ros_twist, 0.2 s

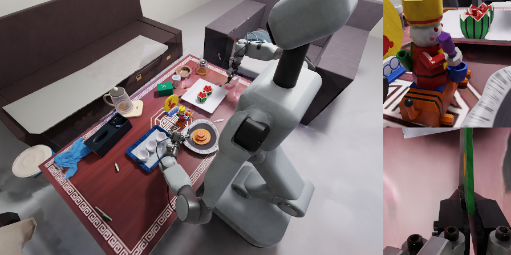R 426 -511 92, 8 11 -99, 100 -4 8, 6. L 408 94 113, 45 -88 -14, -89 -45 0, 96. Camera -49 535 1035, 36 -43 -83, -76 -65 0

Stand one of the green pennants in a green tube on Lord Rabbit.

right_twist: {linear: {x: 0.021, y: 0.098, z: 0.044}, angular: {x: 0.36, y: -0.08, z: -0.23}}
right_gripper: {position: 0.000}
left_twist: {linear: {x: 0.015, y: -0.003, z: 0.006}, angular: {x: 0.04, y: 0.02, z: -0.04}}
left_gripper: {position: 0.097}
